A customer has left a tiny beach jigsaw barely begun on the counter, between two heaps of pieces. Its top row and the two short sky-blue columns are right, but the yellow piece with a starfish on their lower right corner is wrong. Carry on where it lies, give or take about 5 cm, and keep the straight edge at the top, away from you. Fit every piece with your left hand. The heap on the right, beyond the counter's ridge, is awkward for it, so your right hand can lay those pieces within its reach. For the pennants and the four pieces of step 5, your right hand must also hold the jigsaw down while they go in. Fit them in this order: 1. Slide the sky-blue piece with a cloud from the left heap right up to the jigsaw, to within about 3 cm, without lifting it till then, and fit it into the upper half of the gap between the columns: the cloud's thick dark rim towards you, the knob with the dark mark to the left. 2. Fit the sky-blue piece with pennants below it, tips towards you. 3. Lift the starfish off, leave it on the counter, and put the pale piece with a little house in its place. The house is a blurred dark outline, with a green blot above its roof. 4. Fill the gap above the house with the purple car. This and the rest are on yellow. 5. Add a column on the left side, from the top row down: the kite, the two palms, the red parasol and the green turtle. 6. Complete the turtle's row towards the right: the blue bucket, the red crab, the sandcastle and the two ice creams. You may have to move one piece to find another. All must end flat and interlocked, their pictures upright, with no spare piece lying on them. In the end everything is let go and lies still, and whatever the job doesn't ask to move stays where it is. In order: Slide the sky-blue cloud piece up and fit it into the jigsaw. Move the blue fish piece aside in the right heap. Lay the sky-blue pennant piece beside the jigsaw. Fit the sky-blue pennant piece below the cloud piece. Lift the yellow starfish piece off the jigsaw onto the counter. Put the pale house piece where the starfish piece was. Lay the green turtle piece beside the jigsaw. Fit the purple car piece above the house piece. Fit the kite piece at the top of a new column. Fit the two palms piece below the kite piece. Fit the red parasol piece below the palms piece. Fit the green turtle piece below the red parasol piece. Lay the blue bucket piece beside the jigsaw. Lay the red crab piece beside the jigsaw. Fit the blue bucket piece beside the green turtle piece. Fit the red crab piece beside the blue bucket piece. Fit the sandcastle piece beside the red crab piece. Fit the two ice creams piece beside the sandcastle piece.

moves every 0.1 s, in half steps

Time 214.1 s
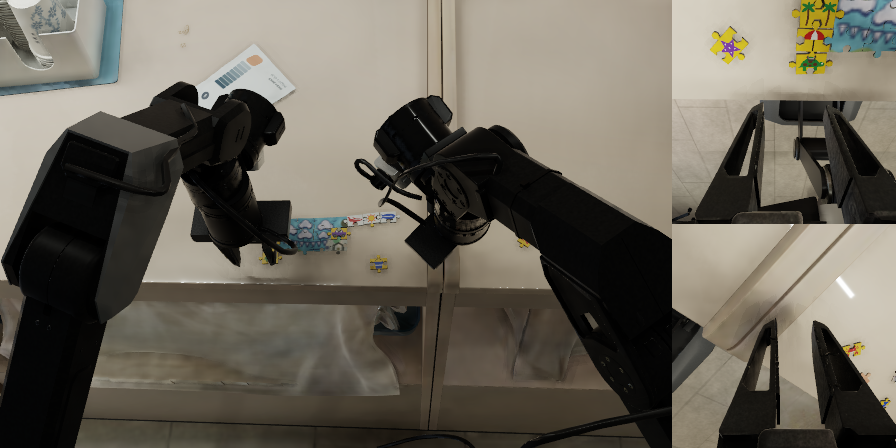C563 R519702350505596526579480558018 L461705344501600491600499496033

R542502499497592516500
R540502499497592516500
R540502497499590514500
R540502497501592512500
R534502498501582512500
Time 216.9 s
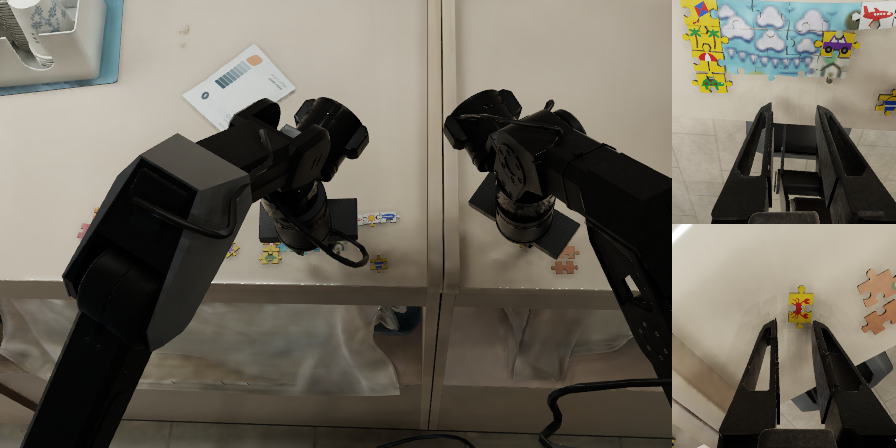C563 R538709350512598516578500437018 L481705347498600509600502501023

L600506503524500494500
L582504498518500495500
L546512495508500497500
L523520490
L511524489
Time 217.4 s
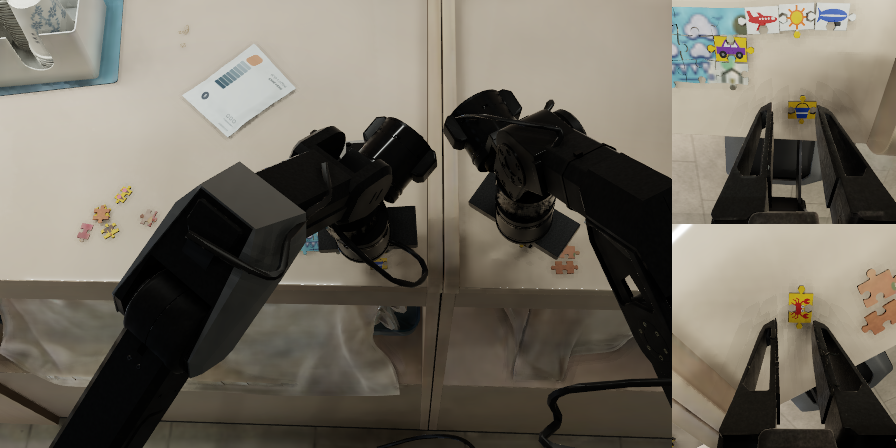C563 R538709350512598516578500437018 L494707347501598520600499501023

L509520489
L507514491
L506508496
L504504498
L504504498
L504504498
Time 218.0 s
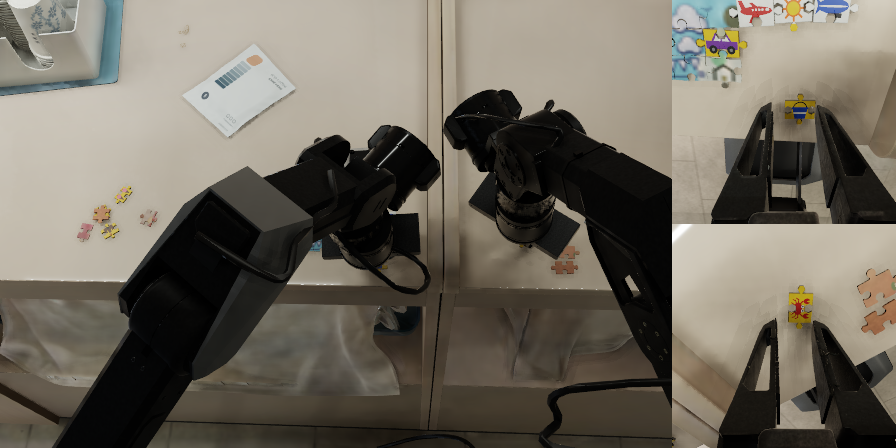C563 R538709350512598516578500437018 L495709346501598519600499501023

L504504498
L502504498
hold
hold
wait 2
R506504502 L504504496
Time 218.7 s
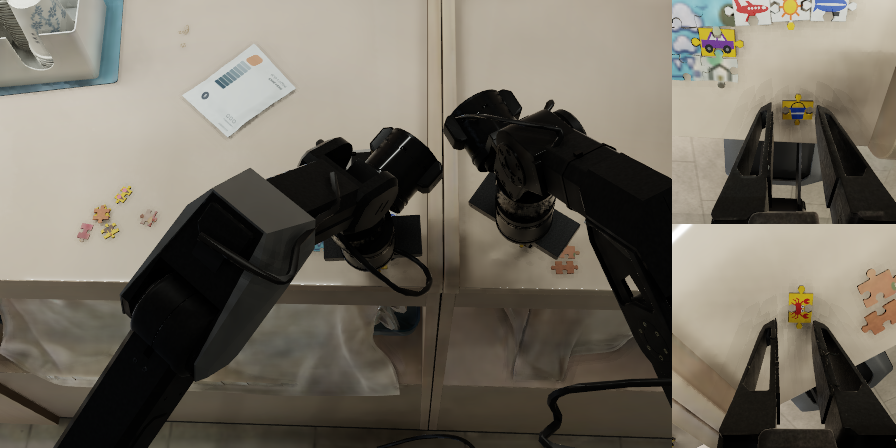C563 R538709350512598516578500437018 L495709346501598520600499501023

R514510505 L503508490
R512510505 L503510490
R508508501 L502508494
R500508500 L500506500
R498510500 L498508500
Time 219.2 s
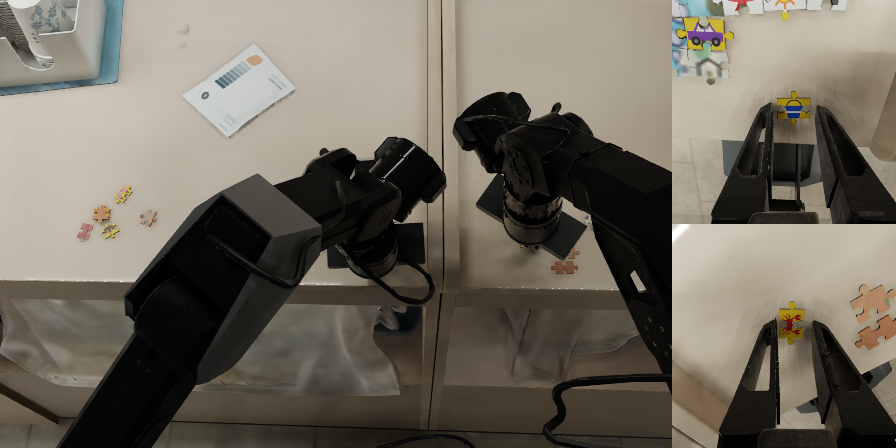C563 R540711351513598516578500437018 L496711344501598520600499501023

R498508500 L498508498
R498508498 L500508500
R500506498500500500491 L500506500500498502491
R500506498500500500491 L498506498500498502491
R500506498498500500495 L500508496498500500495
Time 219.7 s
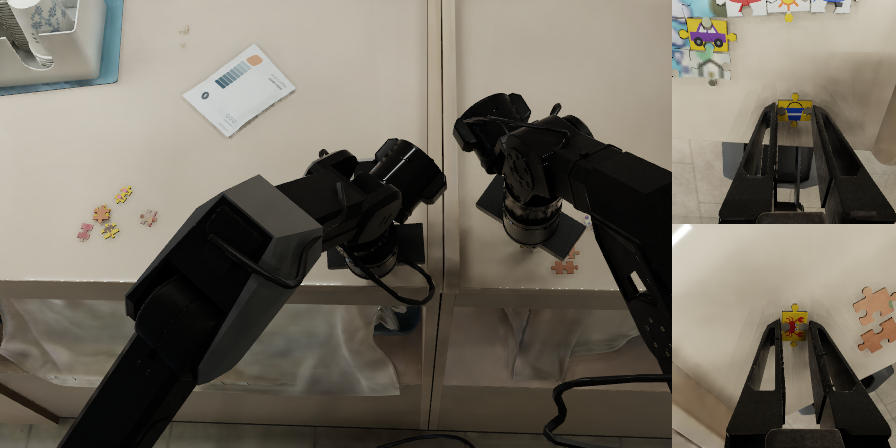C563 R540712351512598516578501437013 L496712345500598521600499502019

R498506498 L500508498
R498498502 L502498500
R496490504500500500506 L502490502500500500506
R496480504 L500484500
R496472504 L500476500
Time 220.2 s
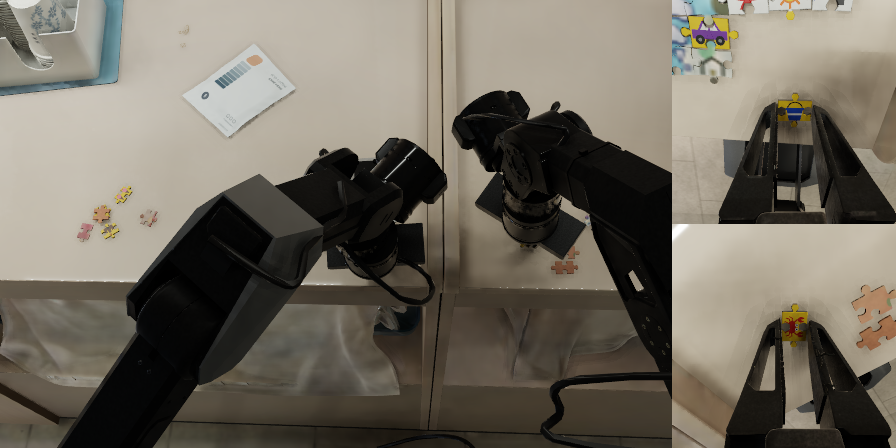C563 R540711351513598515578499437013 L496711344499598520600500502019

R496476504 L502478502
R498484504 L502484502
R498488504 L502488500
R498490504 L502490500
R498490502 L502490500
R498490502 L502490502
R498492502 L500490502
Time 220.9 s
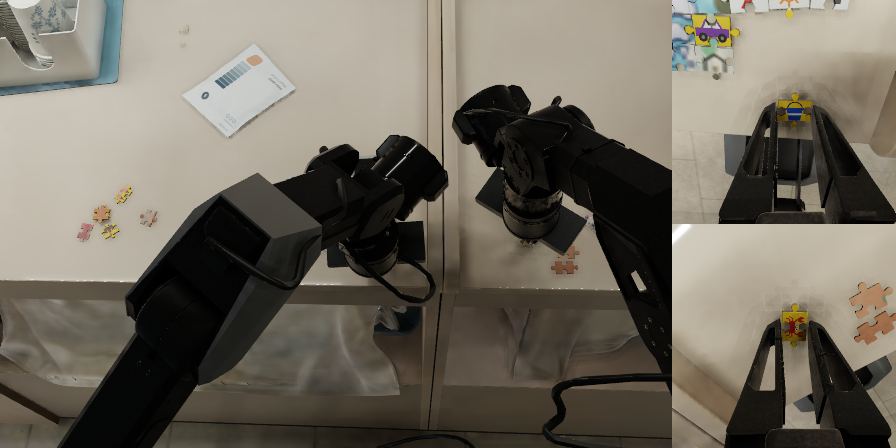C563 R540709351512598516578500437013 L496710344499598520600500502019

R498496502 L500494502
hold
hold
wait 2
L476492506498502500500
L455484511
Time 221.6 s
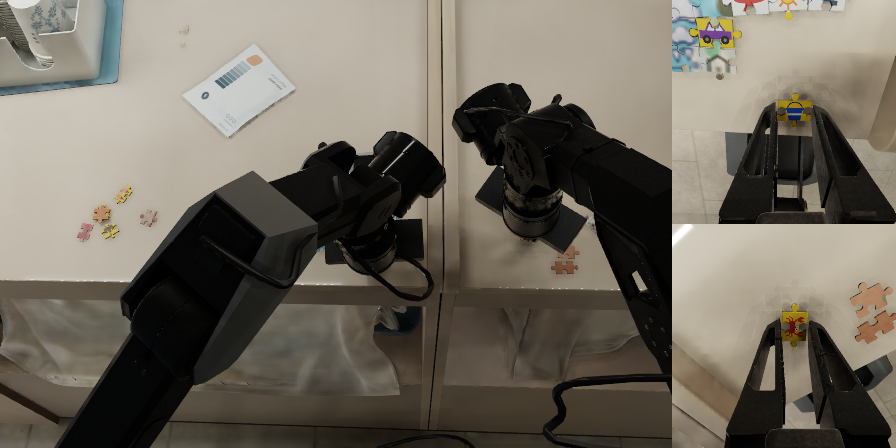C563 R540709352512598516578501437013 L494708345500598520600500500019

L417480516500502500500
L393486516
L398492503500500500500
L417498496
L452510495
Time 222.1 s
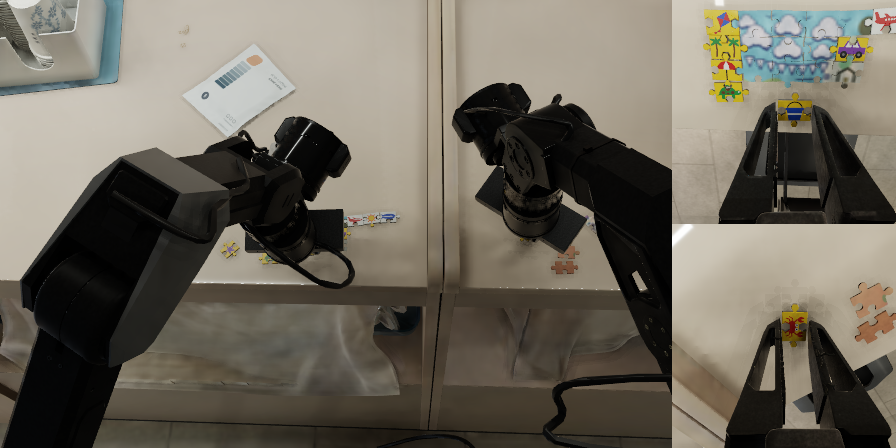C563 R540709352512598516578501437013 L474706347500598521600500498019

L474520500
L486522503
L486520501
L490516501
L494512500
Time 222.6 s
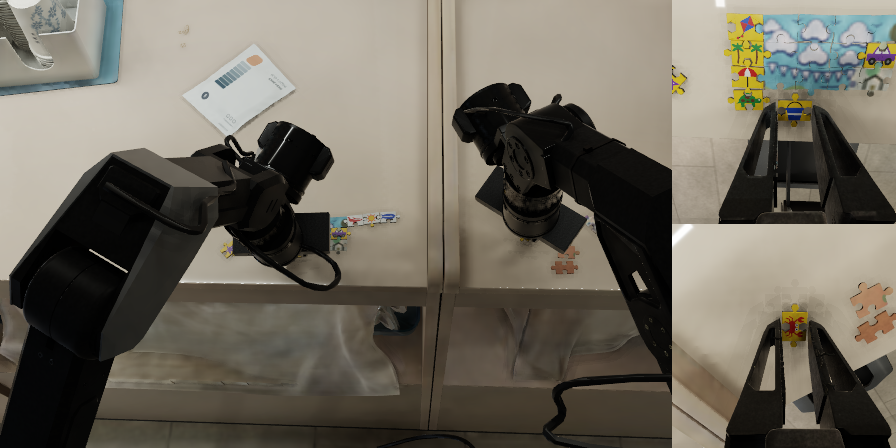C563 R540709352512598516578501437013 L471708348501598521600500498019

L498508500
L498506500
L498506500
L498506500
L498504500
L498504498
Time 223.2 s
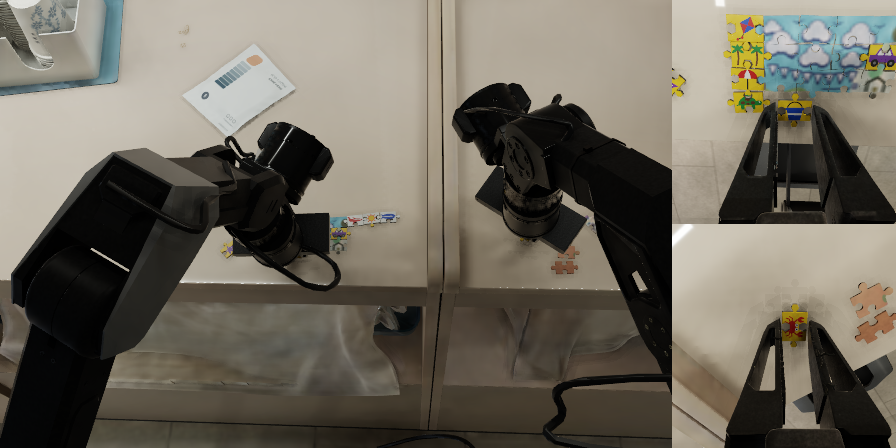C563 R540709352512598516578501437013 L471709348501598521600500498019

hold
hold
hold
hold
L494504500500504500500
L490506499500506500500
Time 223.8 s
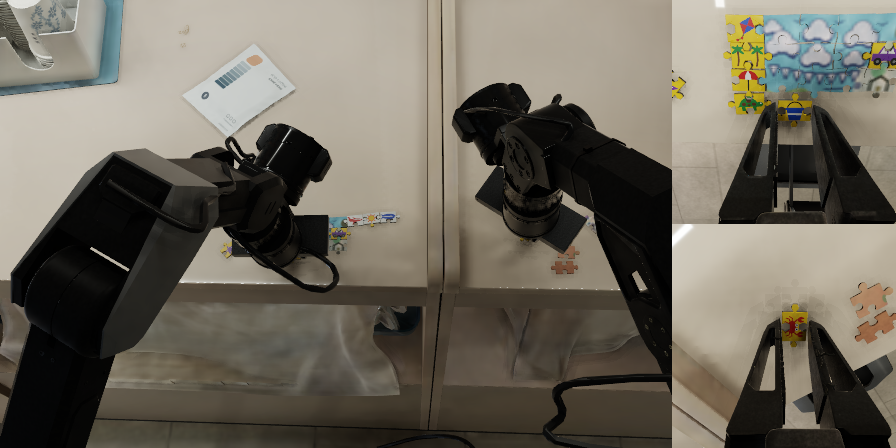C563 R540709352512598516578501437013 L470709348501598521600500496019

L490506499
L494506498
L496506500
L496504500
hold
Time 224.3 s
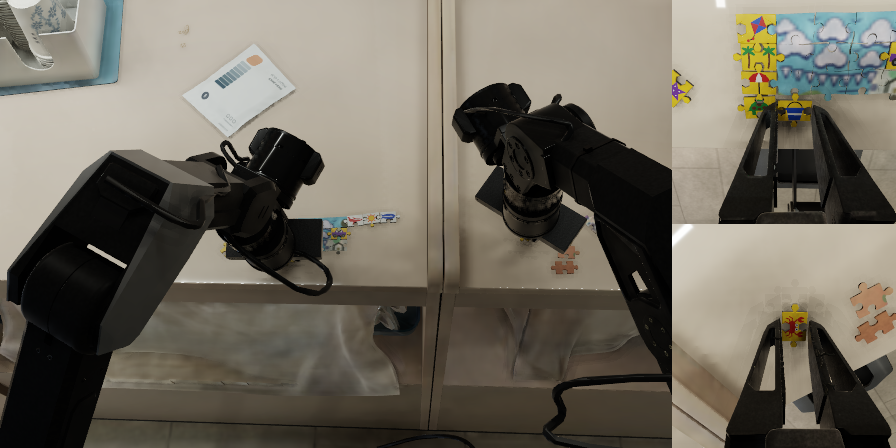C563 R540709352512598516578501437013 L469711348501598521600500496019

hold
hold
hold
L500500500500500500514
hold
L500500500500500500496
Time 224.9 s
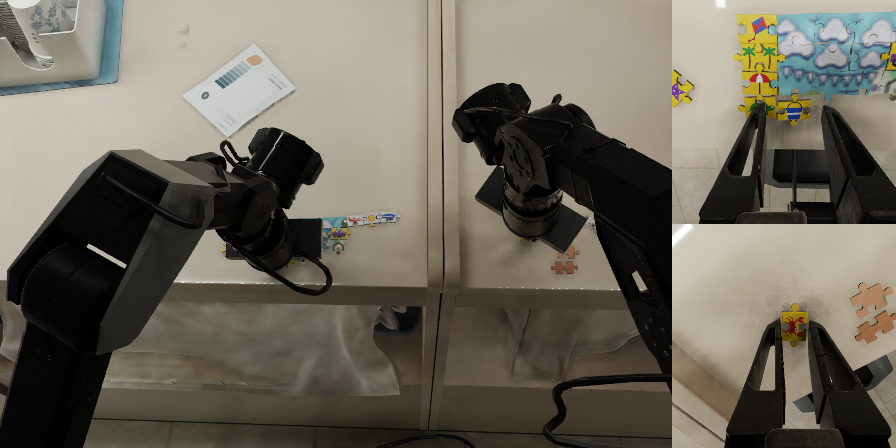C563 R540709352512598516578501437013 L469711348501598521600500496029

L500500500500500500490
L500500500500500500495
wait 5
L502492502
L502486504
L501488508500500500487
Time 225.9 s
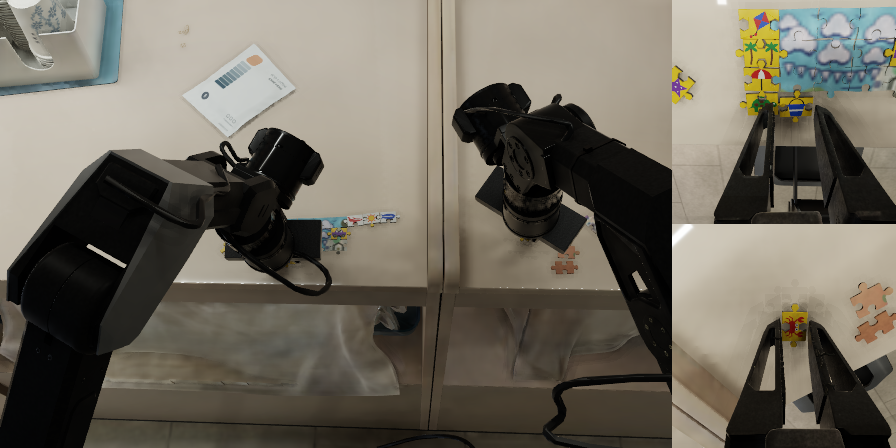C563 R540709352512598516578501437013 L468711347501598520600500496022

L501492510500500500487
L501500508500500500494
L500510502
L500514500
L500514502
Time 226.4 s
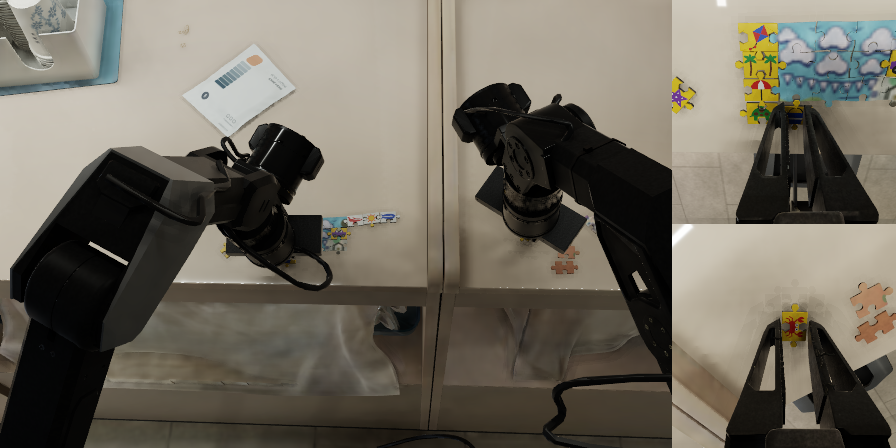C563 R540709352512598516578501437013 L469711349501598520600500496008

L500510502
L500508500
L500500502
L502490504
L501480486498500500526
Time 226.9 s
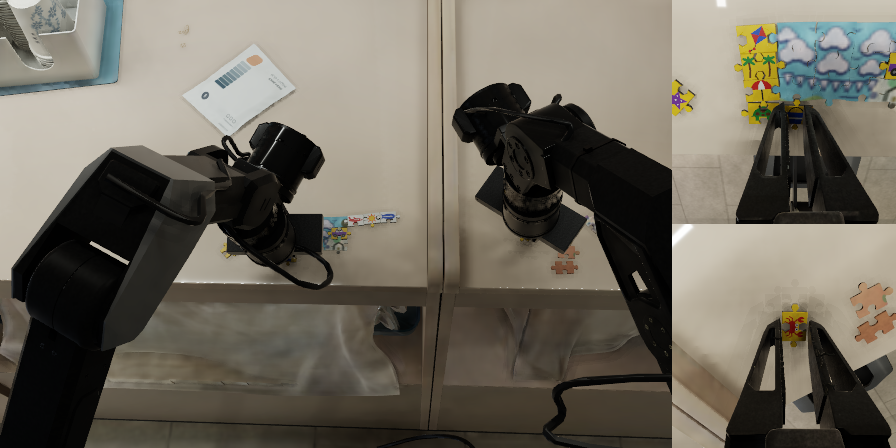C563 R540709352512598516578501437013 L469711349501598520600500496014

L500472468500500500526
L500476476502500500514
L505484492
L506494500
L504496498
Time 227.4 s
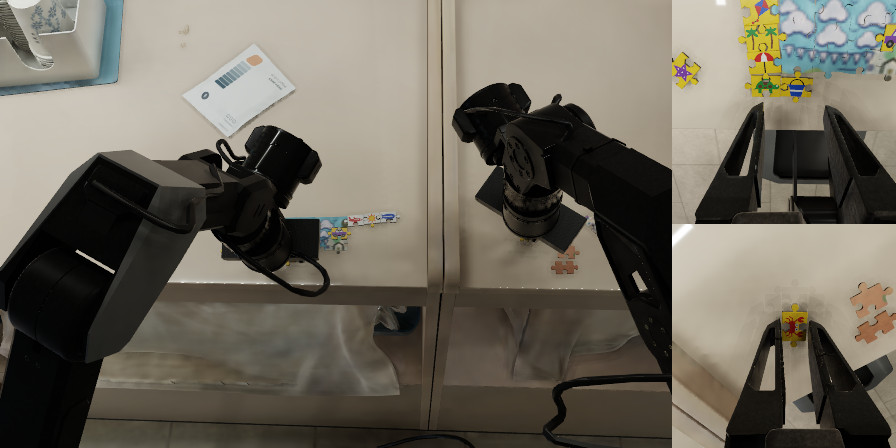C563 R540709352512598516578501437013 L468707346501598520600500495033

L504496498
L504498500
hold
hold
hold
L486494507476504502475
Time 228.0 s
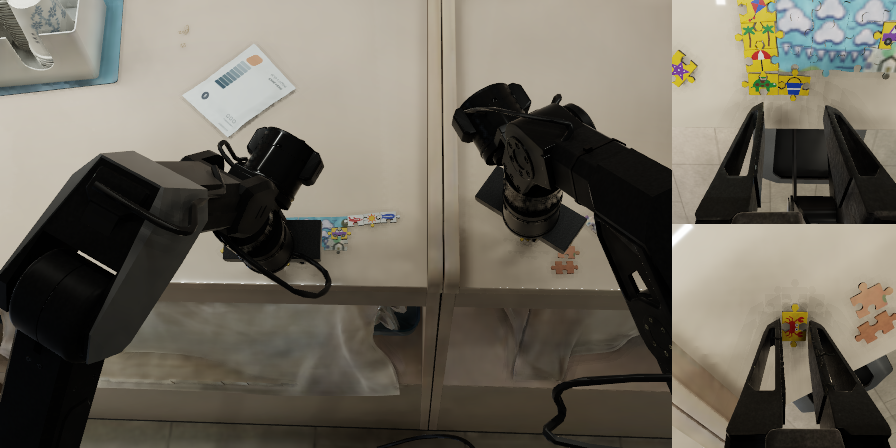C563 R540709352512598516578501437013 L469707344501599516600500494028

L475490514454508503475
L484502523470502500487
L497518512492498499500
L507522491
L509520489
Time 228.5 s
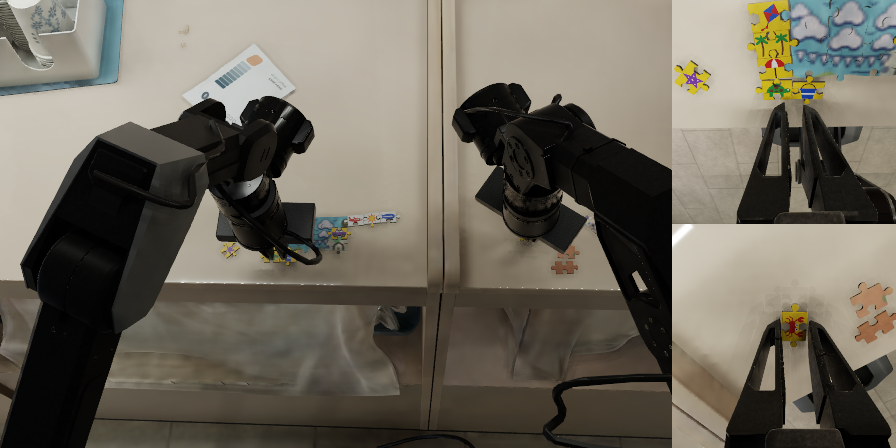C563 R540709352512598516578501437013 L467708347500600501600500492008

L506514494
L504508496
hold
hold
hold
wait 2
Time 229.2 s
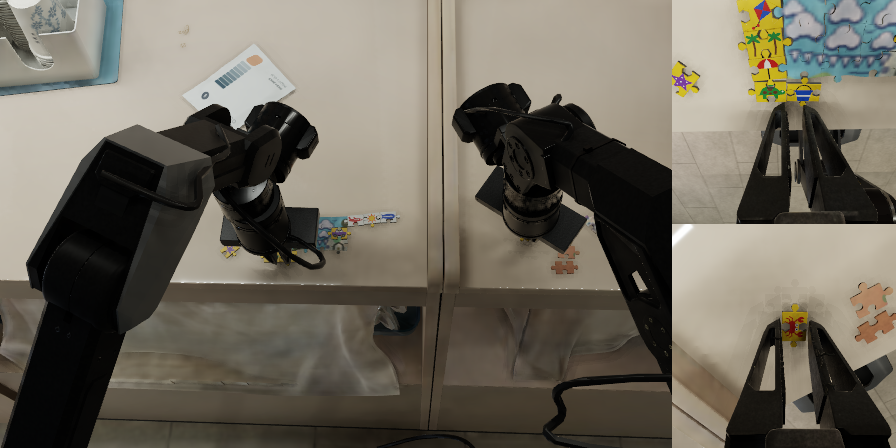C563 R540709352512598516578501437013 L467709346500600500600500492008

hold
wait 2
L504504494
L509510487500498500500
L507510487
L504506494
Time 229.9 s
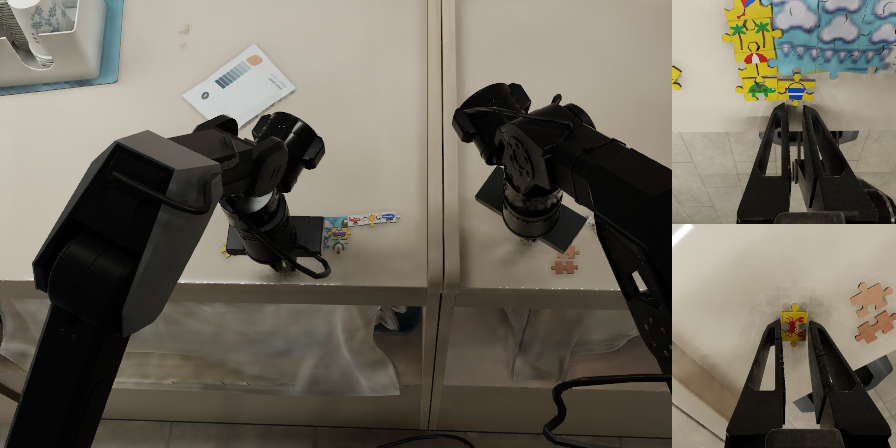C563 R540709352512598516578501437013 L469712344500600500600500492008

L500506500
L500506500
L500506500
L500508498
L498508498500500500492
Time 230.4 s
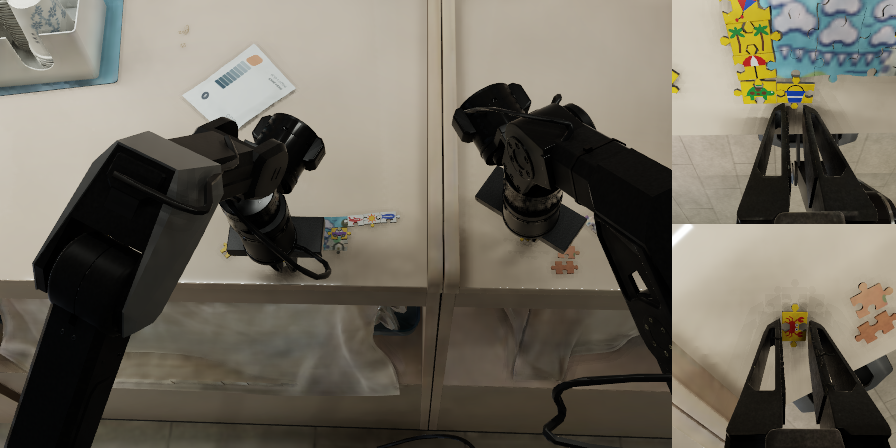C563 R540709352512598516578501437013 L469712345501600501600499493005

L498506498500500500492
L500506498
L500506498
L500504500
L502500504
L502496502
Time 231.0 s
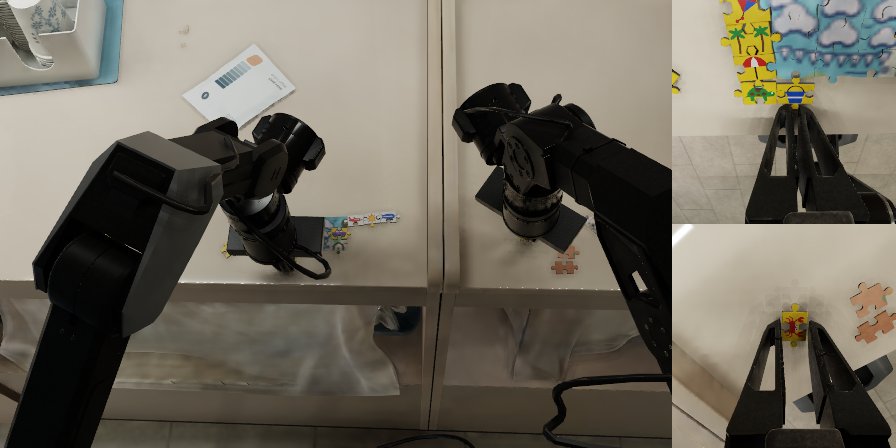C563 R540709352512598516578501437013 L469712345501600501600500493002

L500494500
L500486500
L500478502
L500482502
L500488504
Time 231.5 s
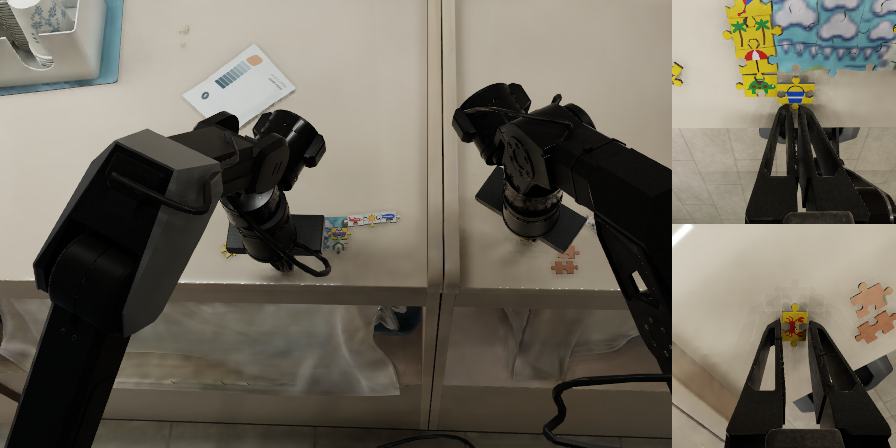C563 R540709352512598516578501437013 L469711344500600499600500493002

L500492502
L500492502
L500494502
L500494502
L500494502
L500496502
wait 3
R478484502502480502500 L483494511
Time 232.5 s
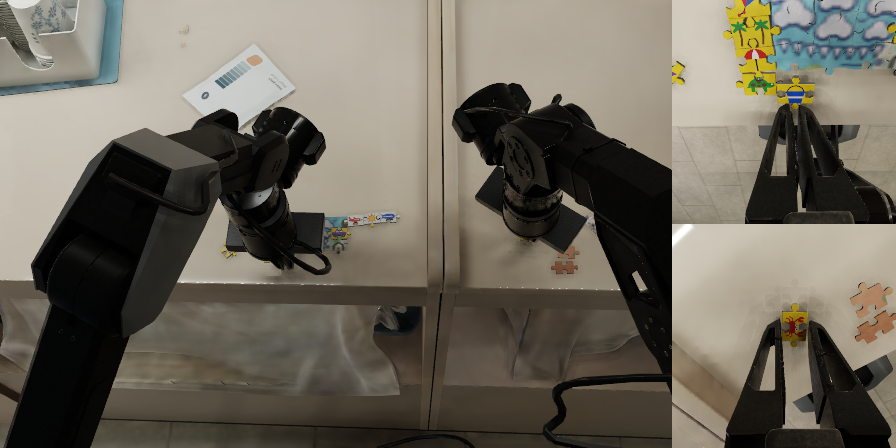C563 R539708352512598516579500439013 L469710345500600500600500492002

R456468503502460502500 L464490523500498500499
R428464505506444506500 L433488539500492500499
R412468506511434507500 L411490548500492500499
R400482499514422505500 L417498542500492500499
R391492496516414505500 L432502533500494500499
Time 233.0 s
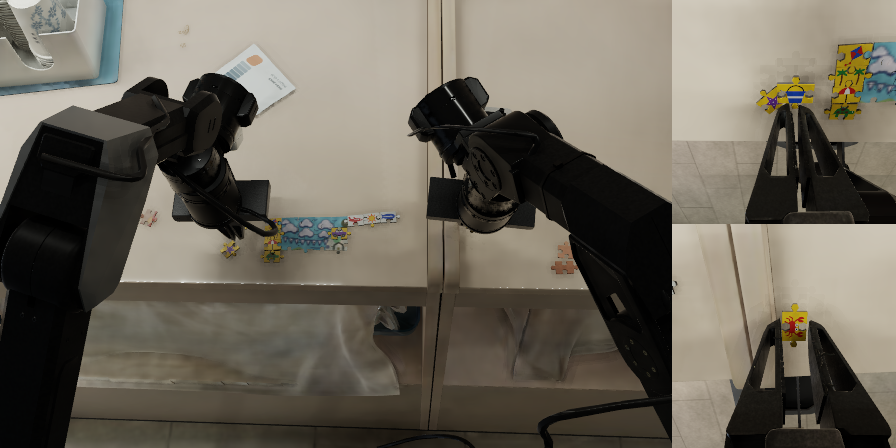C563 R521702353496596526600505494013 L453706354501600501600499496002

R395498488516420505500 L457518513
R409502485516430503500 L474530504
R427502483516442501500 L482532501
R433500485514450501500 L482530497
R454520479508472499500 L486524499
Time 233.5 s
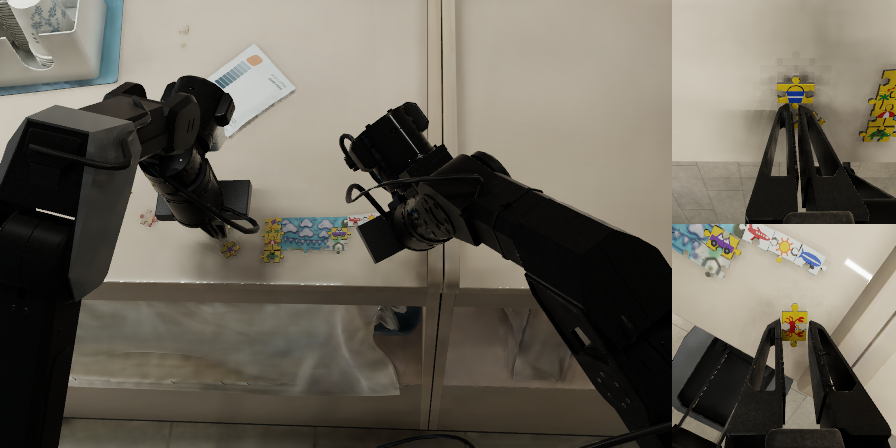C563 R500702350478592533587504548013 L448710356501600501600499496002

R470542476502492500500 L492520499
R484552473 L496516498
R488550475 L496512498
R493534486 L496508498500500502514
R497520492 L496508498500500502507
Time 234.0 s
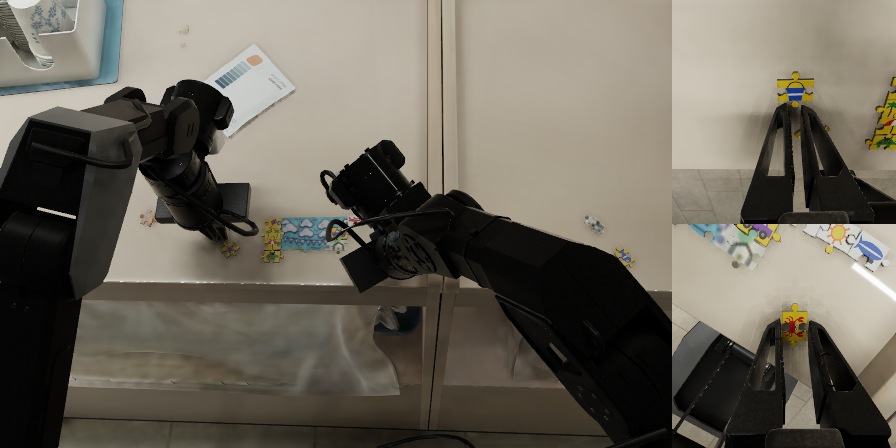C563 R496711346478592532586503550013 L448712356501600501600499496008

R500512498 L498506498
R502508498 L498506498
R502506498500502500514 L498498500
R502504498500502500506 L500490504
R502504498 L500480504
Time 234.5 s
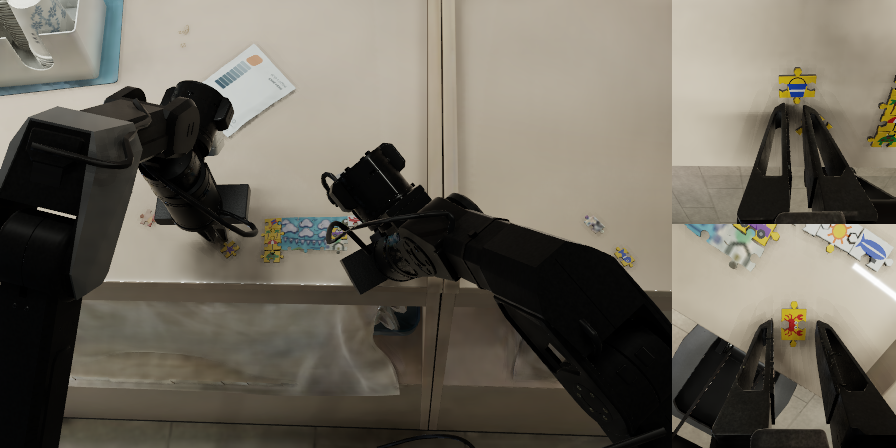C563 R496712346478592532587503550021 L448711355501600500600499497007

R502502498 L500476504
R500494500 L500482502
R498486502 L500488502
R498478502 L500492502
R496470504 L500494502
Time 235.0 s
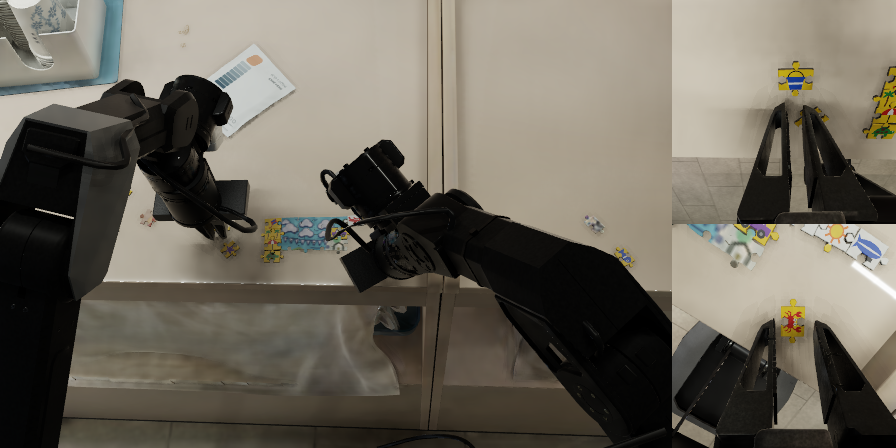C563 R496710346478592532587503550020 L448710355501600499600499497007

R496478502 L500496502
R496486504 L500496502
R498494502 L500496502
R498496502
R498496502
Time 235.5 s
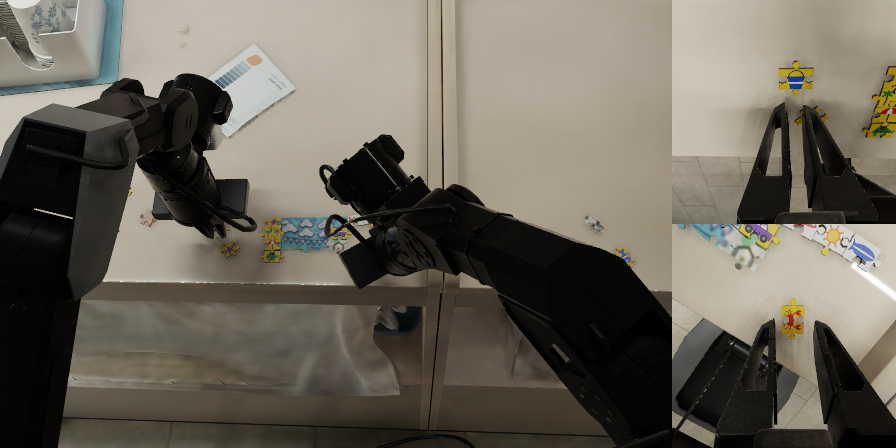C563 R496708346478592532587503550020 L448709355500600500600500497007

R498496502
R498496502
hold
hold
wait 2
R520482505498504498505 L519490517522496500516
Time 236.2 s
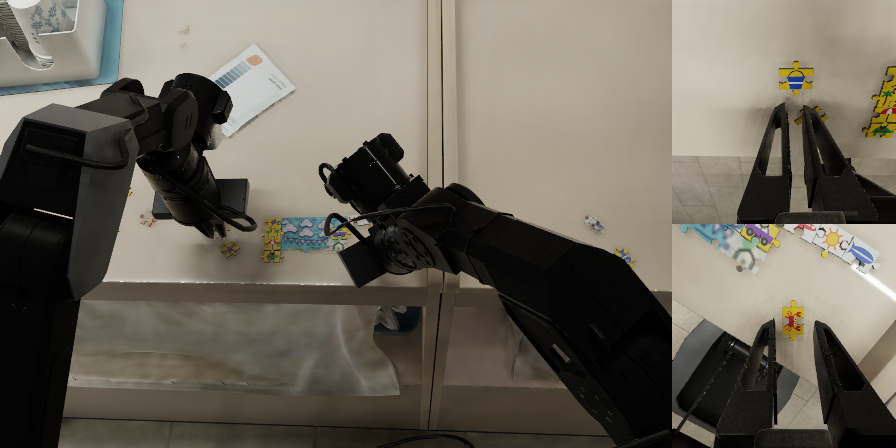C563 R496707346478592532587503550020 L448709357500600503600500498011

R541466509496510496505 L537480535546494499516
R563458515496518496496 L527490516532498498508
R578462520496522496500 L503512492508502499500
R593476513492524497500 L483526491
R607490504488526495500 L484526495
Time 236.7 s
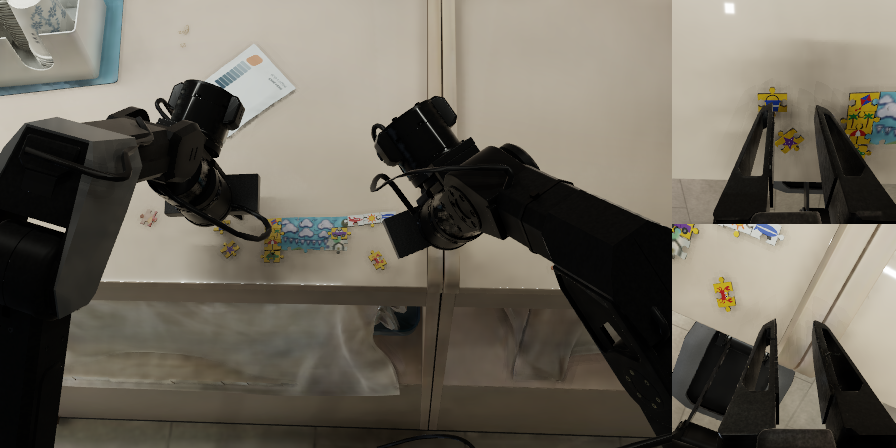C563 R512699349486594530593503535018 L451707360501598521600499498022

R614496498485528493500 L488518499
R612494496487530493500 L494512496
R600494491489526493500 L496508498
R589494486490524495500 L498508498
R575496485490520497500 L498508498
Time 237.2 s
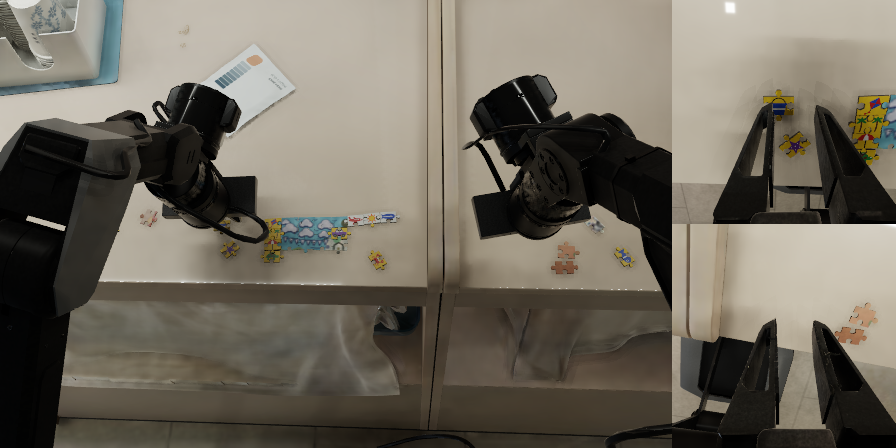C563 R534697348495597524599501515018 L451708360501598521600499499022

R567498485492518497500 L498508498
R539500489494510496500 L498506498
R516502493 L498504498
R504504498
hold
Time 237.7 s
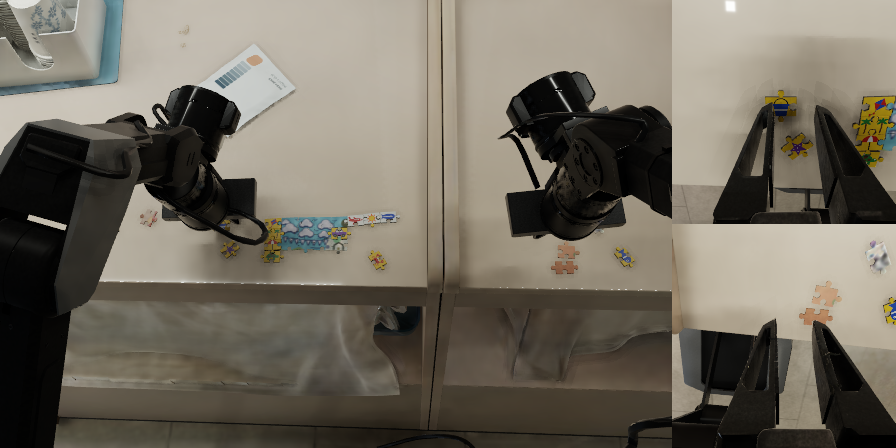C563 R543697346499598520600500507018 L450709360501598521600500499022

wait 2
L492504497
L483508493
L485508493
L494506498
L502506500
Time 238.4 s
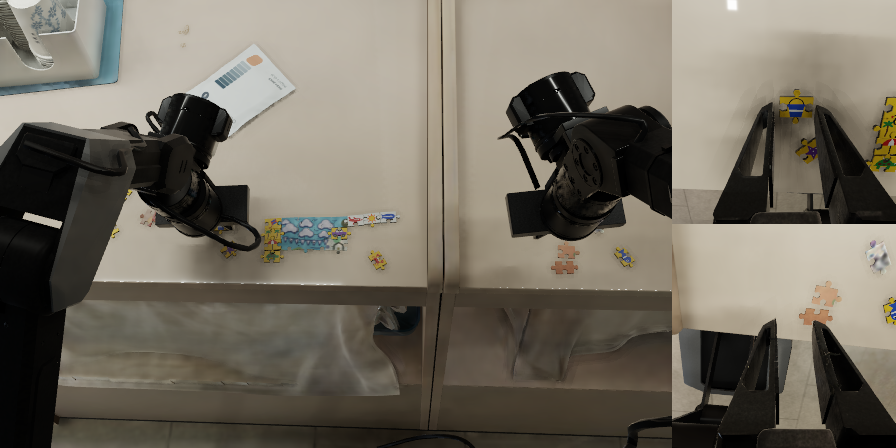C563 R543697346499598520600500507018 L448711359500598520600500499022

L502508500
L502506500
L502506500
L502508498498498500492
L502506498498498500492
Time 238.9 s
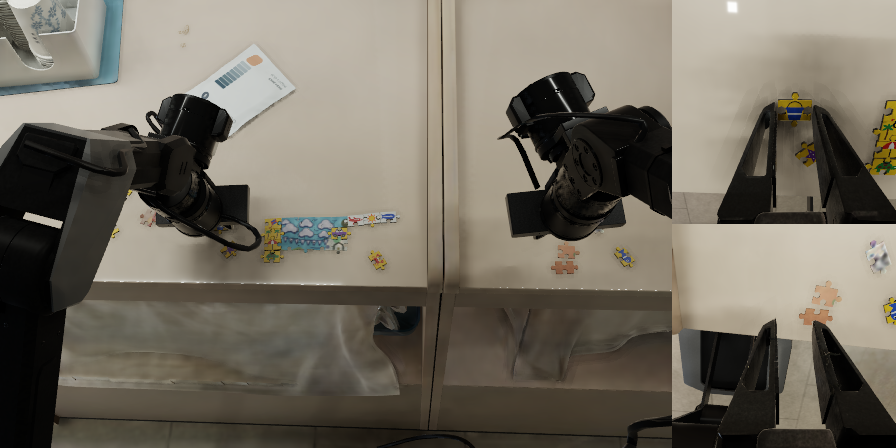C563 R543697346499598520600500507018 L448712359500598521600500499019

L502506498498500500495
L502508498
L502500500
L502492500498500500506
L502484500
L502476500
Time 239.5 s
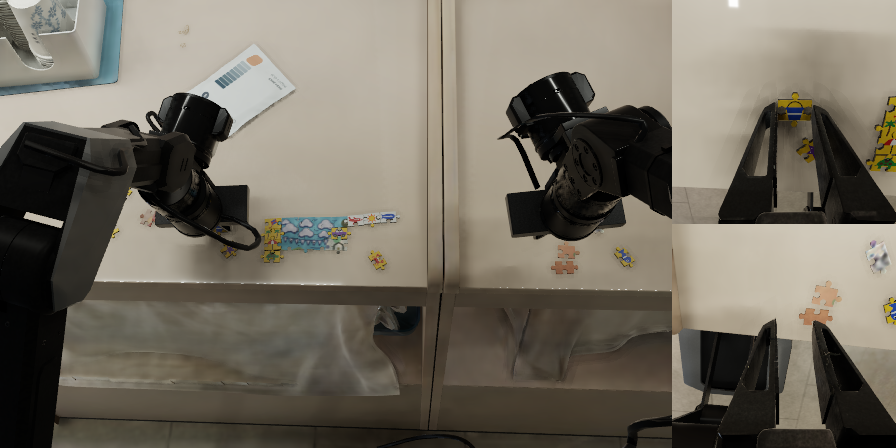C563 R543697346499598520600500507018 L447711359499598519600501500019

L504478504
L502484504
L502486504
L504486504
L504486504
L502486504
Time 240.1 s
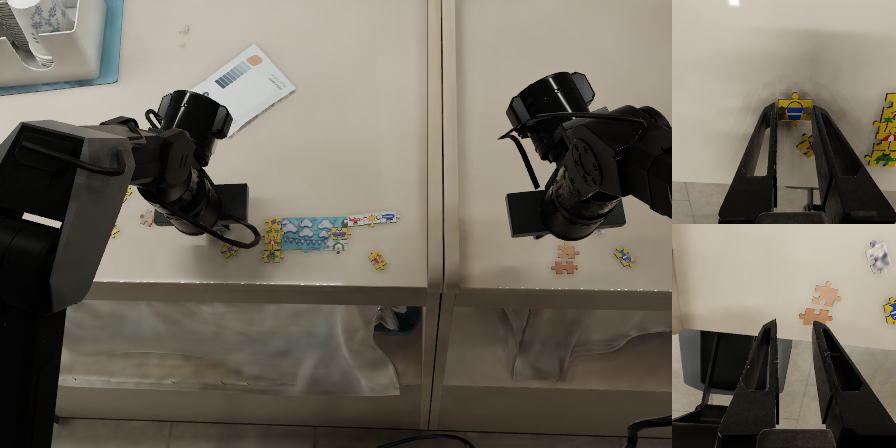C563 R543697346499598520600500507018 L447711359499598518600501500019

L502490504
L502494502
hold
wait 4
L520492495
L539484487500498500500
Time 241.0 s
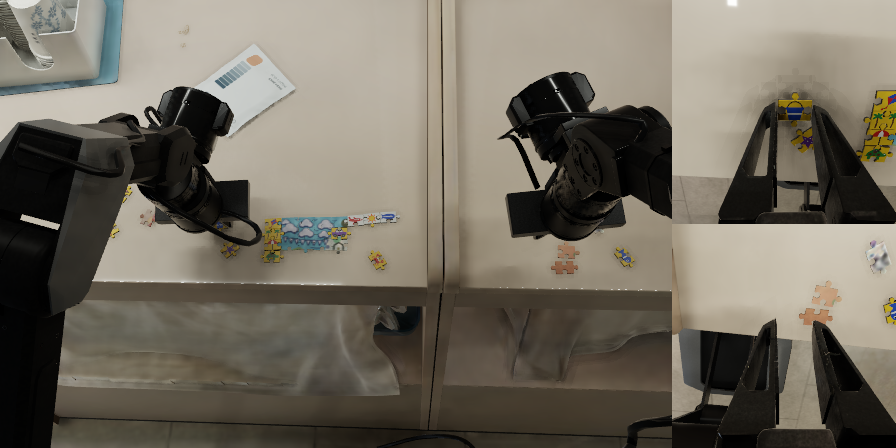C563 R543697346499598520600500507018 L448709359500598519600500501019

L570482473500498500500
L590486463502498500500
L580492464
L562498467500502502500
L533510480
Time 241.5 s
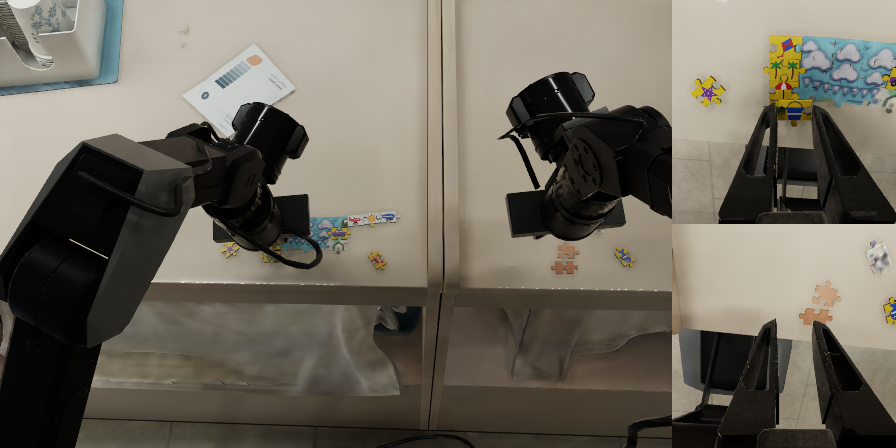C563 R543697346499598520600500507018 L466706351500598519600499504019

L517518487
L507522489
L505522492
L503520492
L500514494
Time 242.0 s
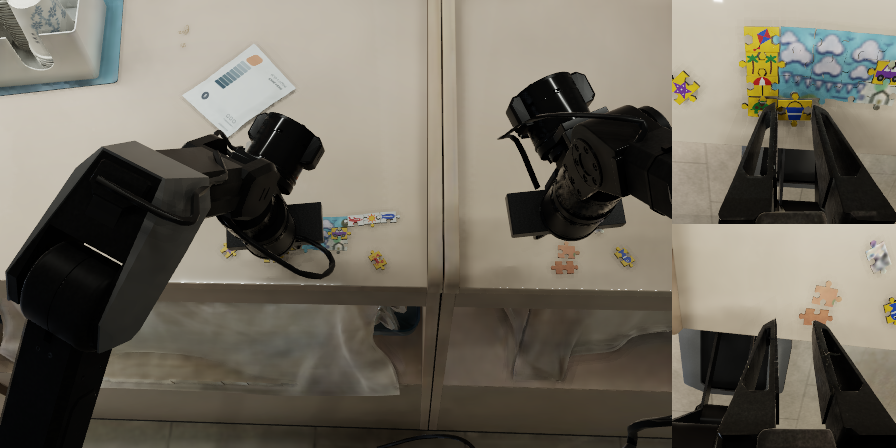C563 R543697346499598520600500507018 L469708350501598520600498503019

L498508496
L498508498
L498506498
L498506498
L500506498
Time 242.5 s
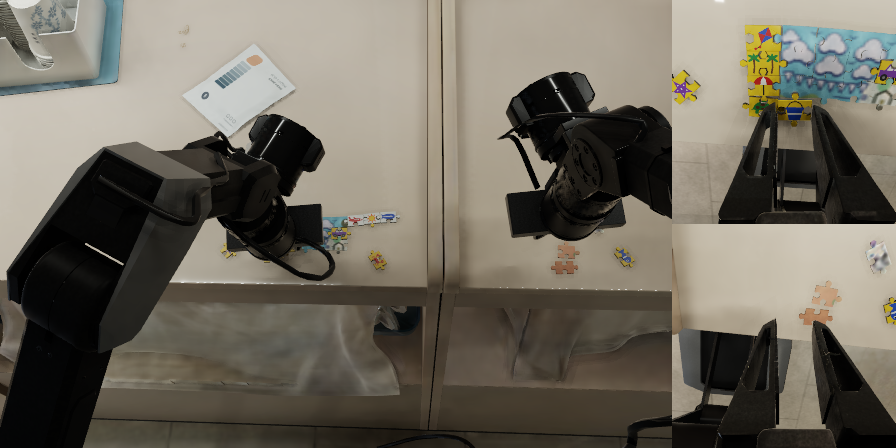C563 R543697346499598520600500507018 L469708350501598520600499503019

L500506498
hold
hold
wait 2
L500504498
L500506494
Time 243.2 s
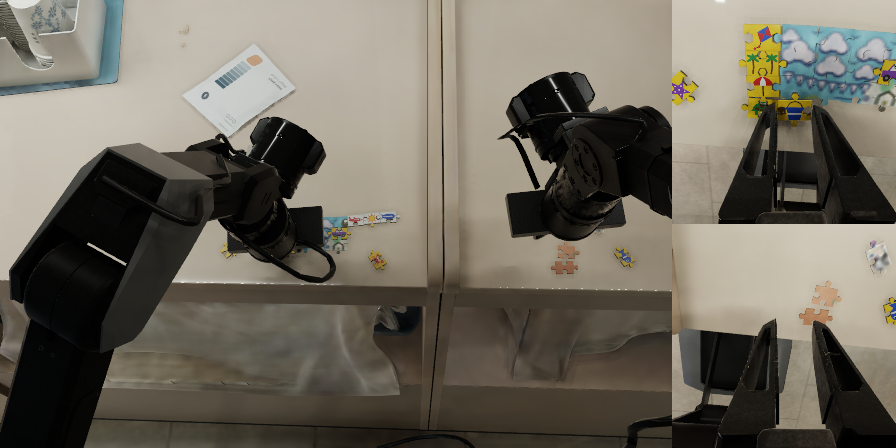C563 R543697346499598520600500507018 L469709349500598520600499503019

L499510492
L503510492
L504506496
L502504498
L498500500
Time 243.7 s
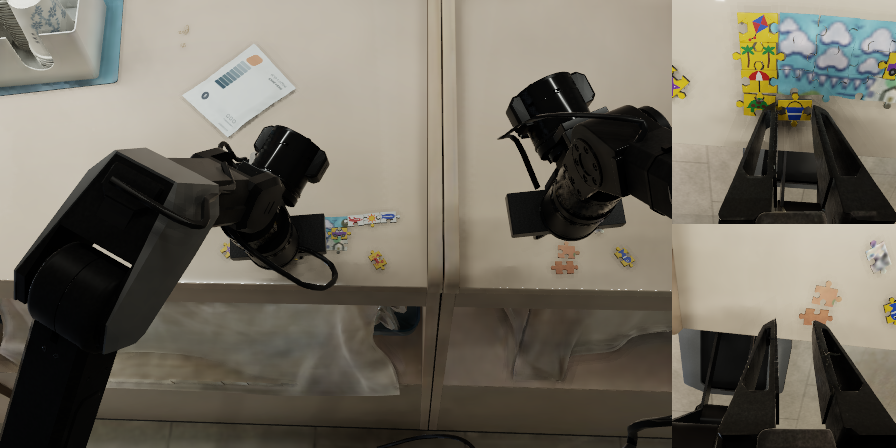C563 R543697346499598520600500507018 L469711348500598520600499503019

hold
hold
L500500500500500500514
L500498500
L500500500500500500496
L500500500500500500490
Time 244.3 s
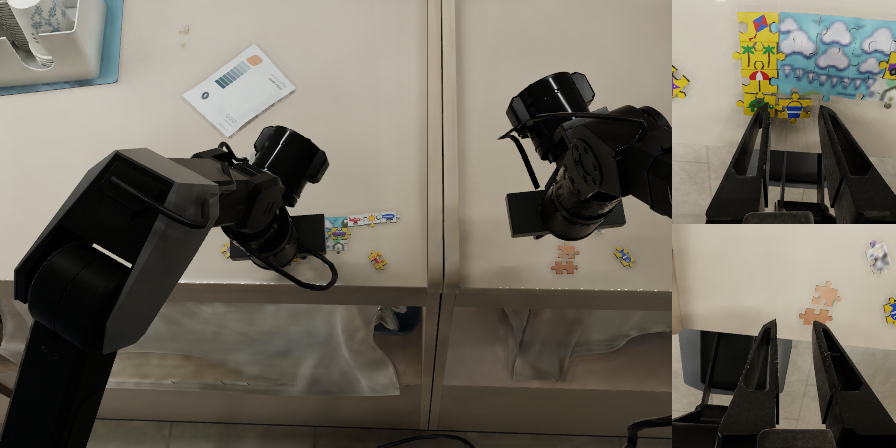C563 R543697346499598520600500507018 L469711348500598520600499503024

L500498500500500500495
hold
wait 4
L500492504
L502486506
L500490506500500500487
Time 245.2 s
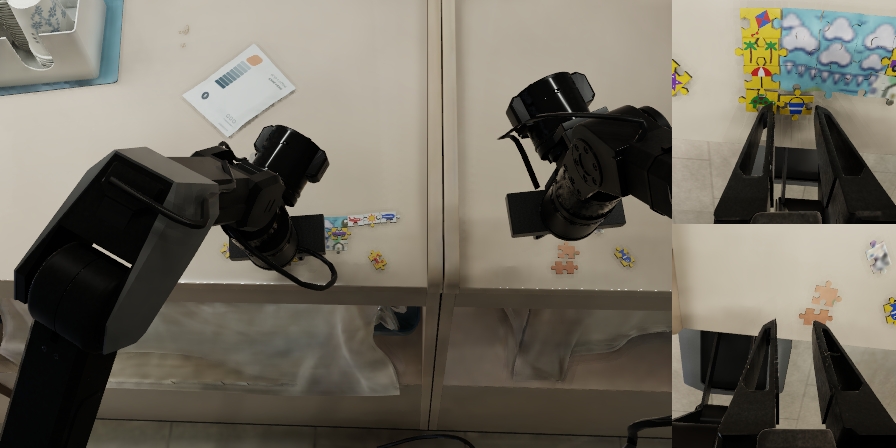C563 R543697346499598520600500507018 L469710348500598519600500503019

L499496510502500500487
L496504506500500500494
L496510504
L498514504
L498518502
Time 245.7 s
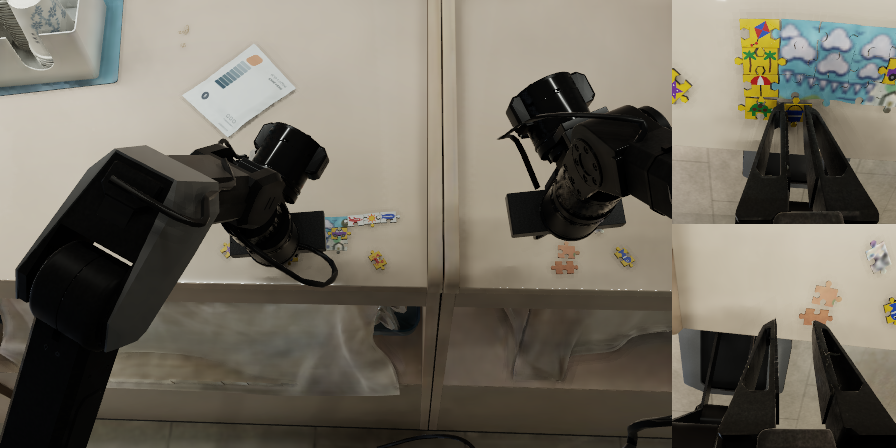C563 R543697346499598520600500507018 L469711349500598520600500503008

L498512500
L498510500
L500500504
L500492506
L499484486498500500526
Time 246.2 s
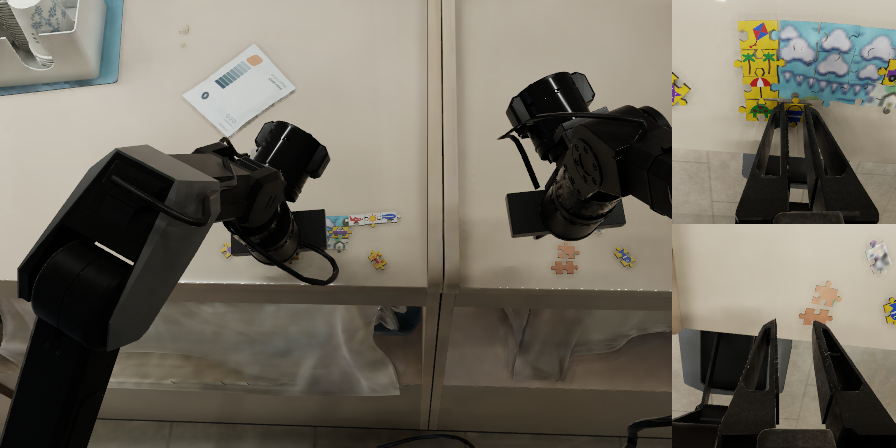C563 R543697346499598520600500507018 L470711349500598520600500503014

L500472470500500500526
L502476476500500500514
L505488490
hold
hold
